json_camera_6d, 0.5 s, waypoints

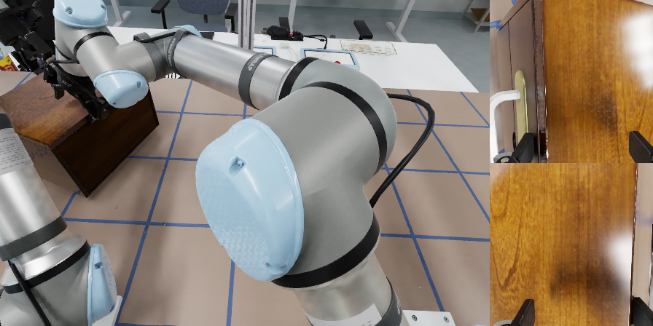R -426 -136 680, -51 40 77, 77 60 20, 88. L -556 -251 783, 47 72 51, 80 -9 -60, 88. Camera 673, 3 -65 -76
{"right": {"position": [-0.426, -0.136, 0.680], "rotation": [0.385, -0.691, 0.612, 0.772, 0.604, 0.197], "gripper": 0.088}, "left": {"position": [-0.556, -0.251, 0.783], "rotation": [0.386, -0.688, 0.614, 0.796, -0.088, -0.599], "gripper": 0.088}}

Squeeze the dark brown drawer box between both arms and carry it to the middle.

{"right": {"position": [-0.339, -0.131, 0.634], "rotation": [0.385, -0.695, 0.607, 0.765, 0.608, 0.211], "gripper": 0.088}, "left": {"position": [-0.464, -0.239, 0.738], "rotation": [0.387, -0.686, 0.616, 0.792, -0.094, -0.603], "gripper": 0.088}}
